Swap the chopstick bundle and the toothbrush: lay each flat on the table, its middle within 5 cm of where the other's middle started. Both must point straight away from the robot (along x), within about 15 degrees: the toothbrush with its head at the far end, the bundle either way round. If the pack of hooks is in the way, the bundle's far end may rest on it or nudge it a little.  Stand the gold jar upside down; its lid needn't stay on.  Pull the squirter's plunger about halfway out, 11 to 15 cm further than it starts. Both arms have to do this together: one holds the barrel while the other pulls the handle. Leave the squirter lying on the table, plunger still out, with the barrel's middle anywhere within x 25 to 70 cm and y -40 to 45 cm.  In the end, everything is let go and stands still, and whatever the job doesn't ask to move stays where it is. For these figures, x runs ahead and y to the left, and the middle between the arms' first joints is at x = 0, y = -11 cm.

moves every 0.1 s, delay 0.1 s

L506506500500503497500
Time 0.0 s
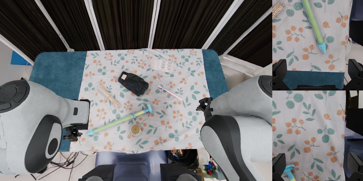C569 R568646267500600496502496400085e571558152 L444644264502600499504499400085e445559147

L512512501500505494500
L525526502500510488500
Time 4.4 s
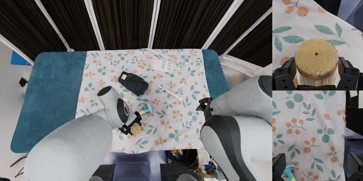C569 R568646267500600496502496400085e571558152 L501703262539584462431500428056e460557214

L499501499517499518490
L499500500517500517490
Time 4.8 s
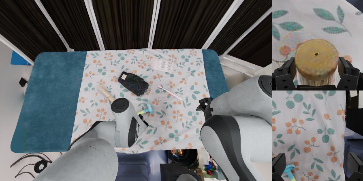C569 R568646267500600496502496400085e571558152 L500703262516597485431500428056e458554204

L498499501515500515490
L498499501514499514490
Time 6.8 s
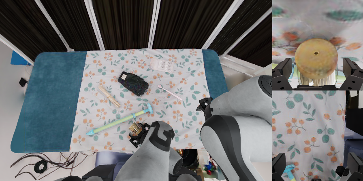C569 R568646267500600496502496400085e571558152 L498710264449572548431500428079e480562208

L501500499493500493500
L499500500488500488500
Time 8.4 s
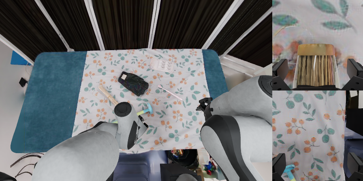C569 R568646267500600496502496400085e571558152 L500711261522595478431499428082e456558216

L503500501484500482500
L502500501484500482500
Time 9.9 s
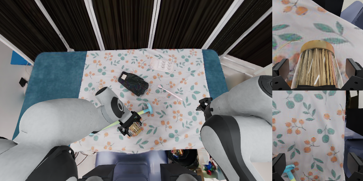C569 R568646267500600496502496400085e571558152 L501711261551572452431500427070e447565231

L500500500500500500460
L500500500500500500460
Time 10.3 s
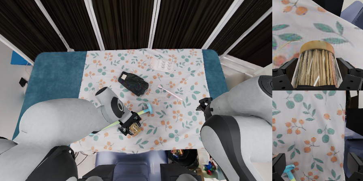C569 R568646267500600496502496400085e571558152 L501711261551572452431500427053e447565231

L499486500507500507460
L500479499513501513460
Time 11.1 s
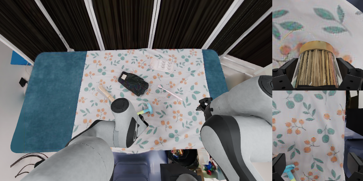C569 R568646267500600496502496400085e571558152 L501703262513599488431500428053e456553204

L497500502515499517490
L496501503514500515490
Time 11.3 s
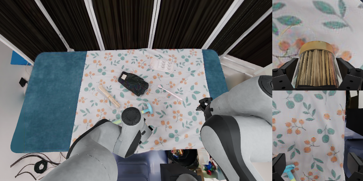C569 R568646267500600496502496400085e571558152 L500703262501600498431500428053e457553202

L497500504515500515490
L497500502516500516490
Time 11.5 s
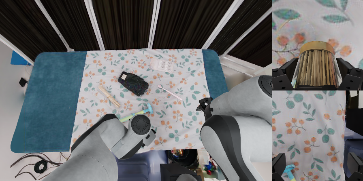C569 R568646267500600496502496400085e571558152 L500703262491599508431500428053e457553202

L498499503518499518490
L499501505519499518490
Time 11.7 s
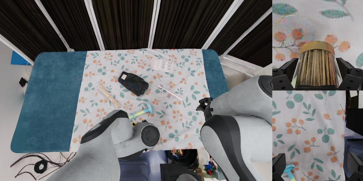C569 R568646267500600496502496400085e571558152 L499702262479596520431500428053e458553202

L501504504518500518490
L500509503516500516490
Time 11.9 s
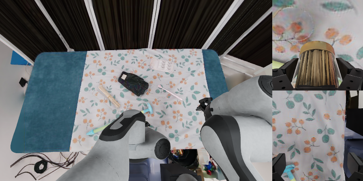C569 R568646267500600496502496400085e571558152 L498703263467589532431500428053e461554205

L501511504515500515490
L501515504510500510490
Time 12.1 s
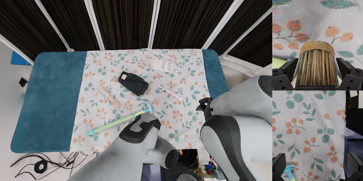C569 R568646267500600496502496400085e571558152 L498705263457581541431500428053e465557210

L501518504505499505490
L500511504
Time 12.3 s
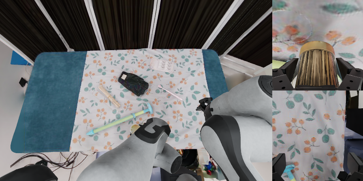C569 R568646267500600496502496400085e571558152 L499709263454577543431499428053e468560214

L499503504
L501498502501501500532
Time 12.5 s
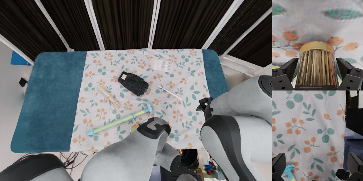C569 R568646267500600496502496400085e571558152 L498710263453577543431499427053e469561216

L501498501501501500532
L499500501501500500532
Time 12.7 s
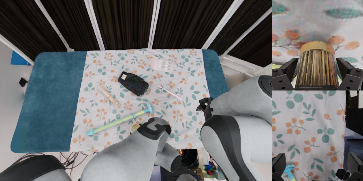C569 R568646267500600496502496400085e571558152 L499710263454577544431499428061e469561216

L500499501501500500524
L500500501500500500516
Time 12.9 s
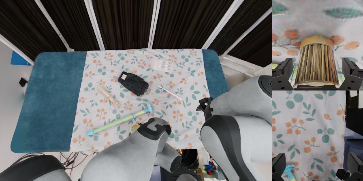C569 R568646267500600496502496400085e571558152 L499709264454577544431500428077e469560216

L500500501500500500508
hold
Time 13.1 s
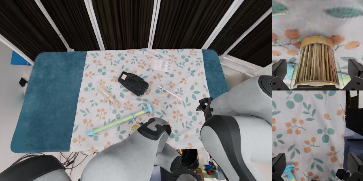C569 R568646267500600496502496400085e571558152 L498709264454577544431500428085e469560216

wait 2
L502495499499500499500
L503489498
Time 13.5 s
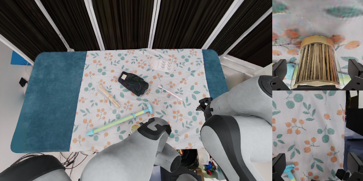C569 R568646267500600496502496400085e571558152 L499709264454577544431500428085e468560215

L505477495497500497500
L505470492496500496500
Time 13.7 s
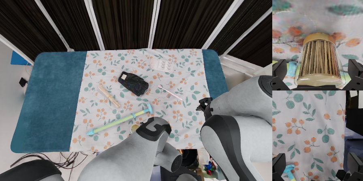C569 R568646267500600496502496400085e571558152 L500705263455578543431500428085e466558211

L505465491495499495500
L504465491495499496500
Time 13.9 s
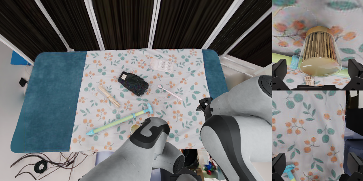C569 R568646267500600496502496400085e571558152 L501698262458581541431501427085e463555202

L500473492494496495500
L494479495494492494500
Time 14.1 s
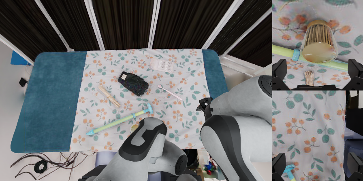C569 R568646267500600496502496400085e571558152 L502691260460584537433500426085e460552194

R493506503500499500500 L484490500494487493494
R487512507500497500500 L479495504494483492494
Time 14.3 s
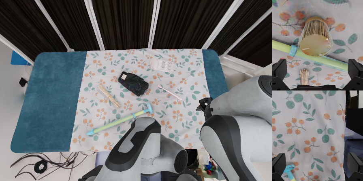C569 R567646267500600496502496400085e571558153 L500689260461587530440501420083e458551190

R473526514501494500492 L472501506493478490491
R465534519501493500492 L469502507493475488495
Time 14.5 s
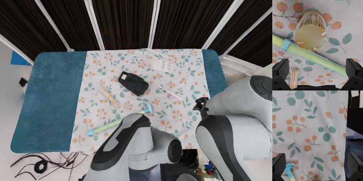C569 R563650270500600496507496400083e571556157 L494689262463591520454500411077e456551189

R458539521501492500487 L467503508495475488492
R458539522501492500493 L468503507496475488495
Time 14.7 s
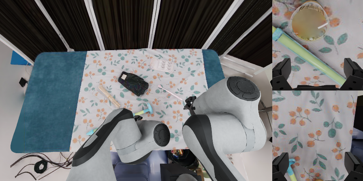C569 R554659273500600497513497401075e571553165 L487689264468594509472500404072e454551188

R458538523501492500488 L469503507498475487491
R457539523501492500494 L468502509498475486495
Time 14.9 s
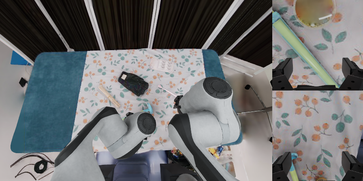C569 R545666278501600498519498402068e569551175 L480690265476597502491500400067e452550188

R456539524501492501489 L467505509500475486491
R457539524501492501494 L469507508501475487495
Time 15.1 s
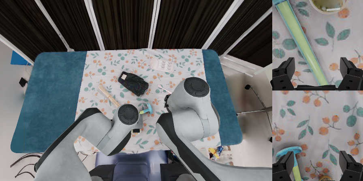C569 R536675282501600499525499403063e567550187 L473690268486599498510500401063e450550188

R459540523501492500487 L474513507502478489491
R459541523501492500492 L479517505502482491500
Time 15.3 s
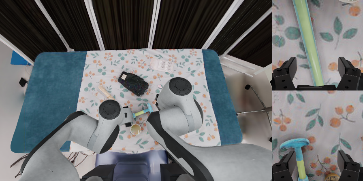C569 R528683287500600499531499405057e563551199 L467692269494600498527500404058e448550189

R466544519501494500490 L488524504502489494500
R474546516500495500500 L492526503502494496500
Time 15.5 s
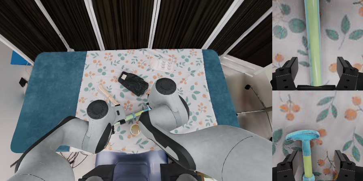C569 R520692290500600500536500407049e560554210 L463697270499600499536500407055e448551193

R488537509 L498522501501497498500
R494527504 L499516501
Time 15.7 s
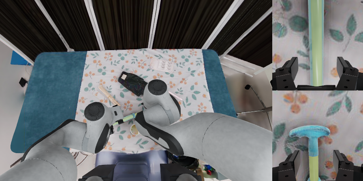C569 R516701292500600499538499408046e557557218 L463702270500600500538500408055e448551198

R500510501 L500508501
R500502500 L501503501
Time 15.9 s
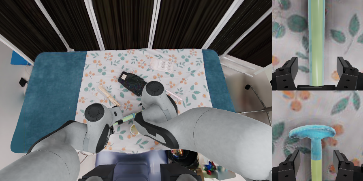C569 R516703292500600499538499408046e557559222 L463704270500600500538500408055e449552201

hold
hold
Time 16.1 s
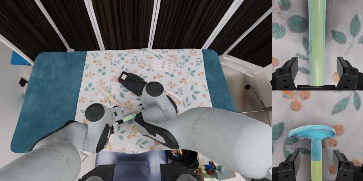C569 R516703293500600500538500408046e556559222 L463704270500600500538500408055e449552202

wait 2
R499507500 L499506500
R498514500 L498513499
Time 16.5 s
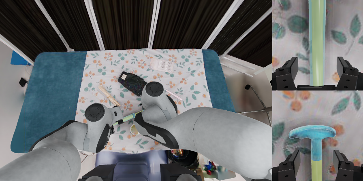C569 R516704292500600500538499408046e556559222 L463704270500600500538500408055e449552202

R497519501 L498519500
R498519502 L498519501
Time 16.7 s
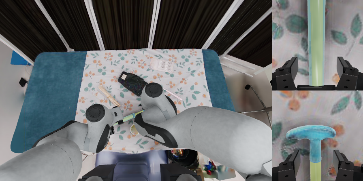C569 R516708292500600499538499408046e555561225 L463708270500600500538500408055e449553206

R499515502 L499515502
R499514502 L499514501
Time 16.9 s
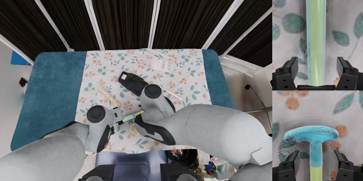C569 R516711292500600499538499408046e554562227 L463711270500600500538500408055e450555211

R499508502501500500460 L499509501500500500460
R499503502501500500460 L499503501500500500460
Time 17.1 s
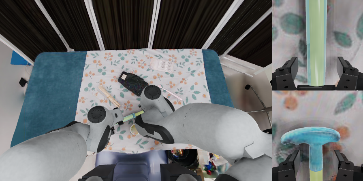C569 R516713292500600499538499408045e554563229 L462713270500600500538500408053e450555213

R500499501500500500460 L500499501500500500460
R500499500500500500466 L499499500500500501460
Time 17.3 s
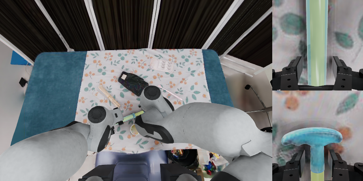C569 R516713293501600500538500408024e554564229 L462713270500600500538500408034e450556214

R500500500500500500476 L499500500500500500466
R500500500500500501482 L500500500500499500475
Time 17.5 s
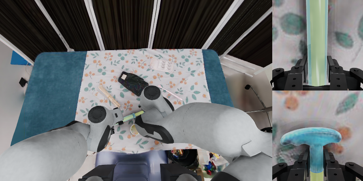C569 R516713293501600500538500408018e554564229 L462713270500600500538500408025e450556213

R500500500500500501482 L500501500500499500475
R500500500500500501482 L500500500500500500475
